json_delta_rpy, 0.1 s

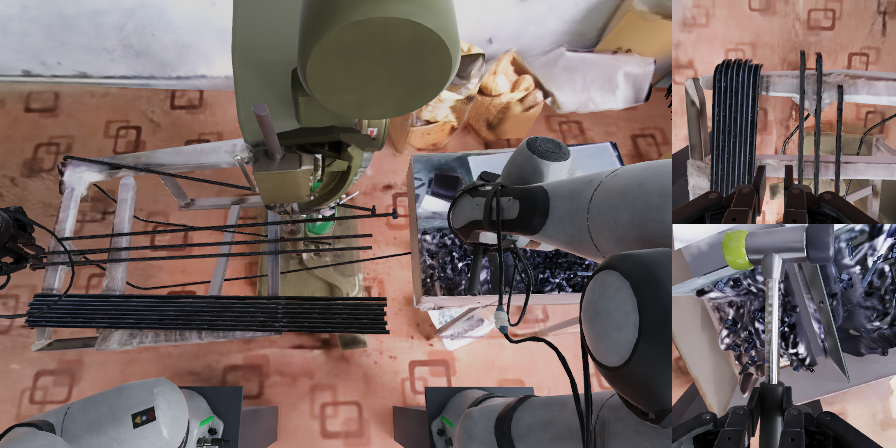R 363 -344 216, -16 2 -99, -30 -95 3, 22. L 313 570 344, 0 -1 -100, 100 6 0, 19. Camera 55 -19 1130, 38 0 -92, 0 -100 0

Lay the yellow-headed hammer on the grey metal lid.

{"right": {"position": {"x": 4.9, "y": -7.8, "z": -0.4}, "rotation": {"roll": -0.3, "pitch": -0.2, "yaw": -1.1}, "grip": 0.00}}
